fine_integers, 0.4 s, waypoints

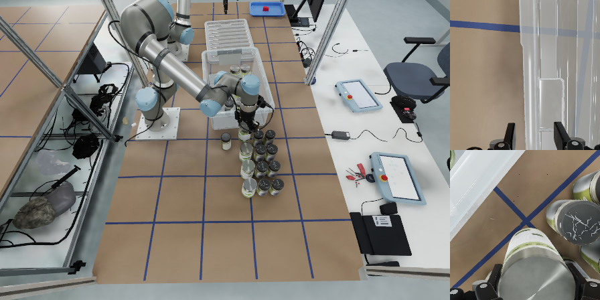R 528 -517 145, 0 0 -100, 72 -69 0, 67. L 432 801 97, 0 -1 -100, 9 -100 1, 44. Camera 427 -1133 997, -1 50 -87, 100 -1 -2
52751,-51692,14534,-28847,-12368,17,6654,43249,80079,9696,31308,1480,-50,4357

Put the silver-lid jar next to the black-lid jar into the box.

52627,-50804,27904,-28878,-12387,-25,2627,43250,80076,9692,31310,1478,-47,4425
